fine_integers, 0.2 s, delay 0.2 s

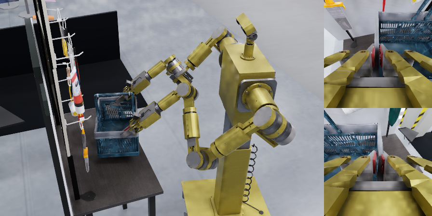R 619 -111 202, 77 0 -64, -2 -100 -1, 9. L 594 176 204, 76 -2 -64, -3 -100 0, 8. Base. Camera 561 1557 1283, -8 -82 -56, -99 10 0
61876,-11067,20197,-28433,326,-13244,865,59434,17605,20360,28366,-442,13194,794,0,0,0

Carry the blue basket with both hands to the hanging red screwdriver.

63154,-9003,20246,-28178,-722,-13130,0,58539,19404,20422,28667,651,13333,0,0,0,0
